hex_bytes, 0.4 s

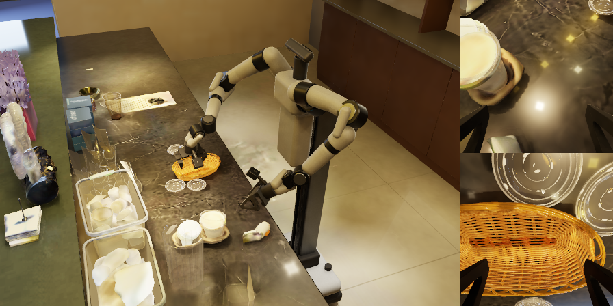R -179 1180 1632, -6 99 16, -91 1 -41, 89. L 66 1120 1310, -76 61 19, 35 15 92, 89. Camera 1261, 0 56 83, 100 0 0

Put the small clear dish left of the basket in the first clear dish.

A0C80B7AC8037D88100007857757BB8DB9246B402A
